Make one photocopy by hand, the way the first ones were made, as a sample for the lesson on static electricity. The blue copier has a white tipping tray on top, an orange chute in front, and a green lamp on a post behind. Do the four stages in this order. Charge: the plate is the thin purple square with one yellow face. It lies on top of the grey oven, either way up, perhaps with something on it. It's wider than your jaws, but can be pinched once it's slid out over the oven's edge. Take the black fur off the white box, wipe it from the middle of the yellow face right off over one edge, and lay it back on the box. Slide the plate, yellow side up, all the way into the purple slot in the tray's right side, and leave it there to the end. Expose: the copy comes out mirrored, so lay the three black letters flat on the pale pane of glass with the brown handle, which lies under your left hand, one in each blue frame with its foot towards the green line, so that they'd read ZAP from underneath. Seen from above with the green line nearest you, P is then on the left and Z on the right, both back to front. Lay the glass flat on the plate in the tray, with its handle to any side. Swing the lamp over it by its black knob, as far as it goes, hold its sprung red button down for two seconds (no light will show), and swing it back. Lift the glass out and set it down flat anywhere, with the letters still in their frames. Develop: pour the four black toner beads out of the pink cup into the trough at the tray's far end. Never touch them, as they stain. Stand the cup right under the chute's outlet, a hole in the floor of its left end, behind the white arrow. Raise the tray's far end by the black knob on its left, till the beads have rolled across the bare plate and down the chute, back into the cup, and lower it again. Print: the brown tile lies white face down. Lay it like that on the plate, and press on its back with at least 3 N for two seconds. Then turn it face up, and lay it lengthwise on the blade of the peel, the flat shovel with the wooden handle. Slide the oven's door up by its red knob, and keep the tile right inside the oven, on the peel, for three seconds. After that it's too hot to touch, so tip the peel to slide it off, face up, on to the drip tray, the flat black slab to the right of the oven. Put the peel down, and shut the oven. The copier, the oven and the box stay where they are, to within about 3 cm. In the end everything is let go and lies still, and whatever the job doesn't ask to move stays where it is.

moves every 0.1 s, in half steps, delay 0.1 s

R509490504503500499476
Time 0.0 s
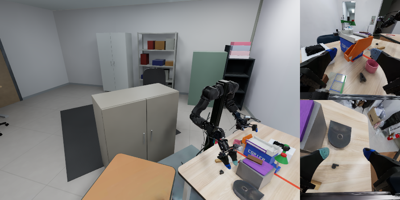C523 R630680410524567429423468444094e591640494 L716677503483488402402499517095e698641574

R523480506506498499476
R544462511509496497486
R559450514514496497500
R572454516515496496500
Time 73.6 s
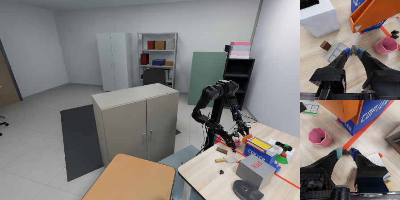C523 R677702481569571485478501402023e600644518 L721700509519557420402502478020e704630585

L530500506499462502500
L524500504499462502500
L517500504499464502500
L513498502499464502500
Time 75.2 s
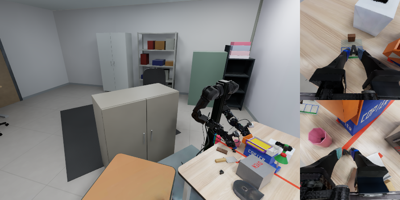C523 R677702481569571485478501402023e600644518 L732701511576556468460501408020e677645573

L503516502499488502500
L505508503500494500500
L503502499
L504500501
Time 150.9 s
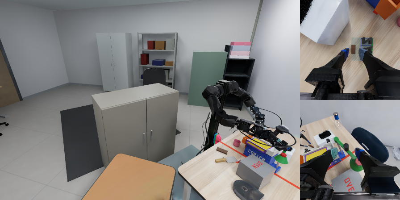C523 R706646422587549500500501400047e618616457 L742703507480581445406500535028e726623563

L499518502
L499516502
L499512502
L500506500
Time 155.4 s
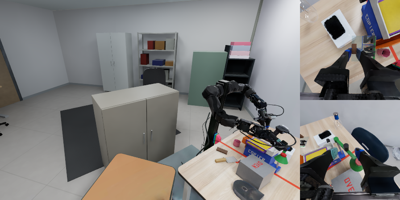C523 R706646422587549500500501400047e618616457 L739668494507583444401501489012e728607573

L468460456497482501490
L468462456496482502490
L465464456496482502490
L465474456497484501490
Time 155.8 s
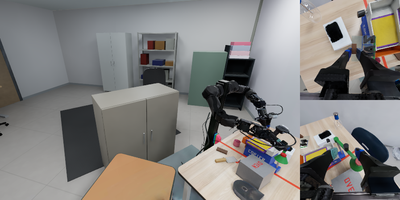C523 R706646422587549500500501400047e618616457 L733662486515583446404500473012e729612567

L461480454496486499490
L459490457497486501490
L456500462500490500490
L456506462500492500490
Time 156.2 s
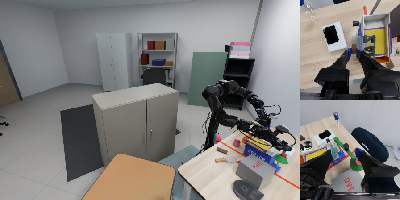C523 R706646422587549500500501400047e618616457 L726660478522582447407501463012e729618558

L460510463499490502490
L476506478499494502490e474548475
L478508482498494503490
L483508483500492500490
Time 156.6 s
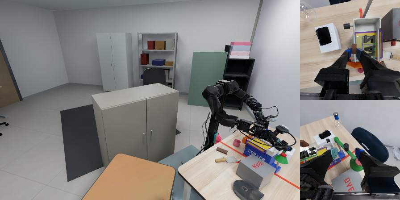C523 R706646422587549500500501400047e618616457 L720661472525582448409501459012e725626549

L473508479501494503490
L484506489501494503490
L493508493
L495512497
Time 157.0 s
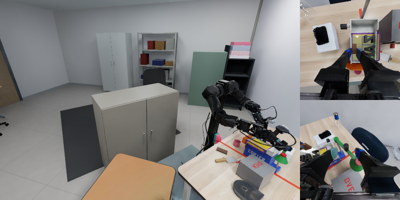C523 R706646422587549500500501400047e618616457 L716663469526582449410501456012e719632546

L493514495499496502490e470530498
L495514494e464534499
L491514496
L497512498
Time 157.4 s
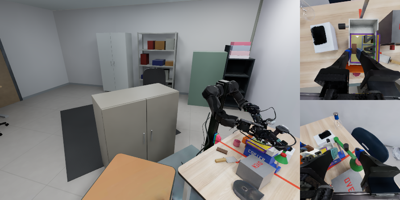C523 R706646422587549500500501400047e618616457 L715665468526582449411501455012e715636545

L498508499
L500504500e477518501
Le480516501
hold
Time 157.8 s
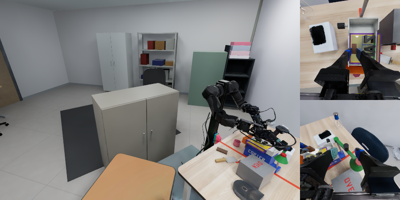C523 R706646422587549500500501400047e618616457 L715666467527581448411501455012e713638545

hold
hold
hold
hold
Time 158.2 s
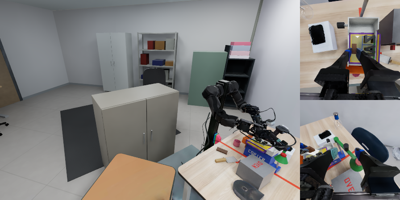C523 R706646422587549500500501400047e618616457 L715666468527582449411500454012e712639545

hold
hold
L500506500
L500510500502498501490
L498516499
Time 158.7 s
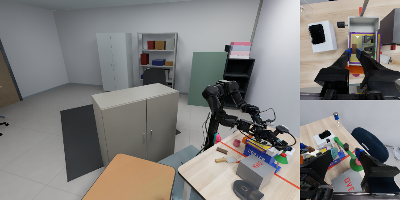C523 R706646422587549500500501400047e618616457 L715667468527582450411500454012e711640545

L497518498e469522503
L497516501e463524504
L494514501
L500512500
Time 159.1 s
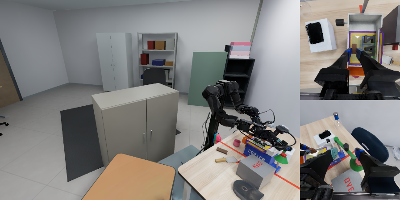C523 R706646422587549500500501400047e618616457 L715671468526582450411500454012e707642546

L499514497
L499514497e474514502
L498510499e472514502
L497506501
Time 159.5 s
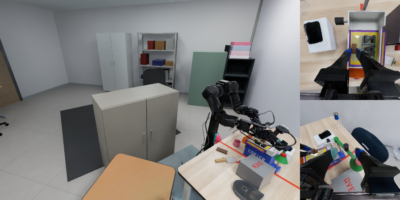C523 R706646422587549500500501400047e618616457 L715673467527582449411500454012e704644546

L497504501
hold
L499504502
hold
hold
L499504502
L499504502
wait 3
L499502502500500500519
L499502502500500500519
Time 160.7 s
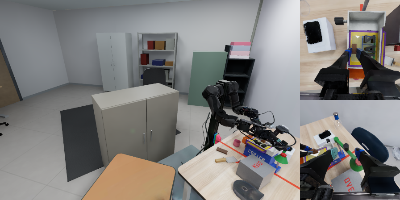C523 R706646422587549500500501400047e618616457 L715673467527582449411500453015e703644546

L500500500500500500513
L499496497
L499494497
L499494497
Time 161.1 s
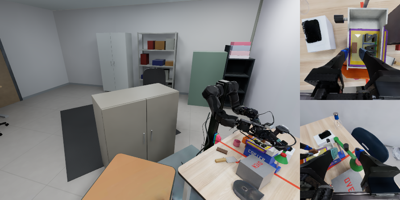C523 R706646422587549500500501400047e618616457 L715674468527582450412500453029e703644546

L499494497
L499494497
L499494497
L499490497
L499486497
L501472496
L502458497
L510442500495510497500e511494495
L517438507494520498500e523490509
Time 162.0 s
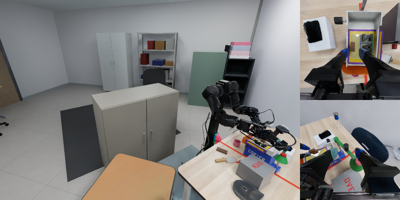C523 R706646422587549500500501400047e618616457 L714668468524583449410500457029e705643546

L526450515491528499500
L528462519492534497500
L528470522492534497500
L525474524492534497500
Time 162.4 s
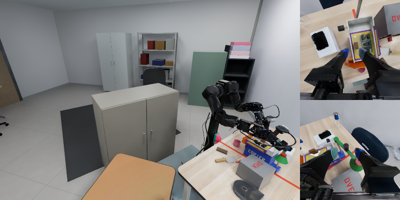C523 R706646422587549500500501400047e618616457 L718660472511580441402498479029e711640552

L526474525492534497500e543462547
L526474525494534498500e545456544
L528476527495534497500
L530472521493532495500
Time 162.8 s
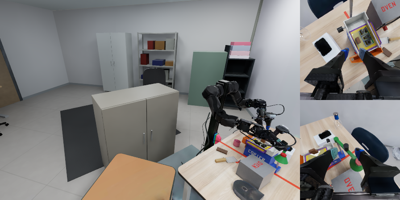C523 R706646422587549500500501400047e618616457 L721656477495578437400498507029e717634560

L521482512497518498500
L513492502
L504494498
L502494497
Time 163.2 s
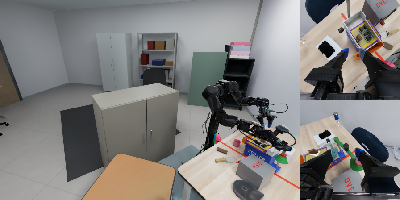C523 R706646422587549500500501400047e618616457 L724655479490578438401499514029e719631562

L502494497
L502494497
L502494497
L502494497
L501496498
hold
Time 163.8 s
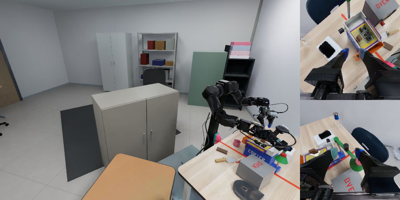C523 R706646422587549500500501400047e619616457 L724654479490577437401499514029e720631562

hold
R504506501501500498494 L500498500498500499470
R507512500500500500494 L500498500498500499470
R515524503502498501488 L502500501500500500485
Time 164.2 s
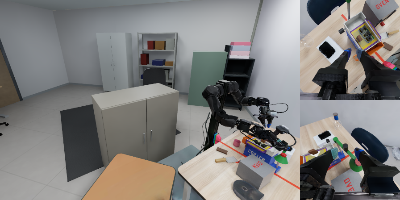C523 R706647421588548499499501400042e620616458 L724654479490577437401499514000e720631562

R520530506502498501488
R528530505501500503492
R533524506
R515512517500504500500
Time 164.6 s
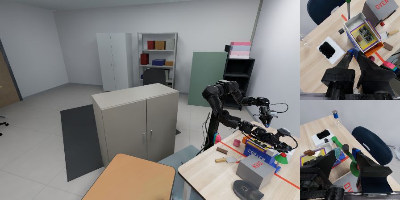C523 R712652423587549500500501400030e623617458 L724654479490577437401500515000e720631562

R491504528500508500500 Le507490505
R480504540500510500500e438510498 Le508490506
R483504546501510498500e446508501
R490504556502506501500 L496502499
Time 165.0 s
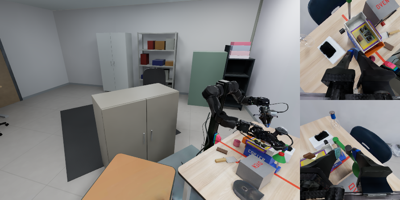C523 R709652426587548490489500401030e618619459 L725654479491577436401500515000e720630563

R494504554502508501500
R500504556503508499500
R503504556503508499500
R510502553503508499500
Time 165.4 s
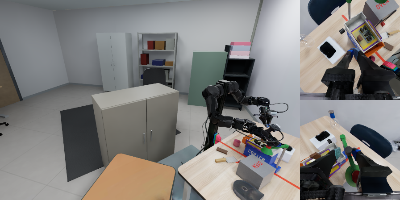C523 R708653435586549483480500402030e612621461 L725654479491577436401500515000e721630563

R512502552501508498500
R519500550501510498500
R523502550503508499500
R529502547503508499500
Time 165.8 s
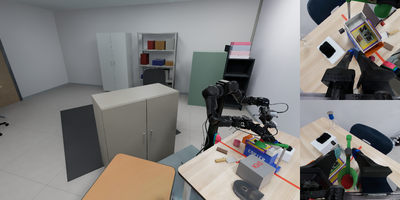C523 R711652442584548475471500404030e613624462 L724654479490577437401500515000e721630563

R525504537501508498500
R518504530
R516504523502504501500
R516504519
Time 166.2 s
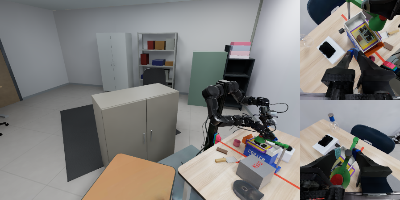C523 R715652446582548470465500406030e617626464 L724654479490577437401500515000e721630563

R518504520502502501500
R511504512
R509504511502502501500
R511504512e514514512
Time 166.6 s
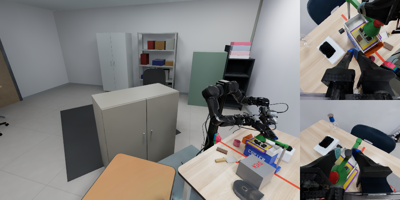C523 R717652448582548468463501407030e620627465 L724654479490577437401500515000e721630563

R514504515502502501500e517514514
R513504514503504499500
R508504510
R503504507
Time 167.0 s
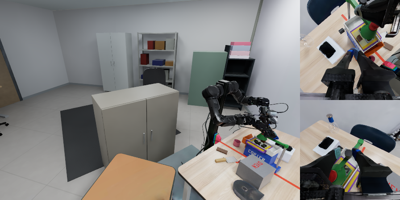C523 R719652449581548466461500408030e623629466 L724654479490577437401500515000e721630563

R501502506
R501502506
R501504506
R501504506
R501502506
R501502506
R501504506
R501504506
R501502506
R502502508
R501502506
R501504506
R501504506502494501500
R501504506502488501500
R499502504500480500500
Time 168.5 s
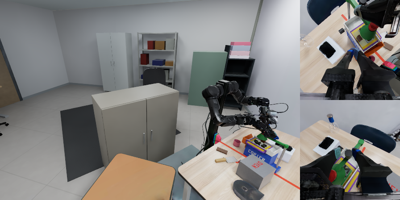C523 R720652449582548469464500407030e622628465 L724654479490577437401500515000e721630563

R497504505502474501500
R495502504502470501500
R494502501502468501500
R496502499500466500500
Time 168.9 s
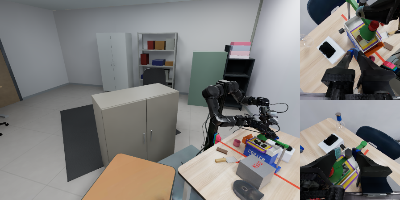C523 R719653450586549487485501401030e620626463 L724654479490577437401500515000e721630563

R497502498500466500500
R495502497502468501500 L491494492499500502500
R495502494502468501500 L481490485498500503500
R493502493500468500500 L462482471493500507500
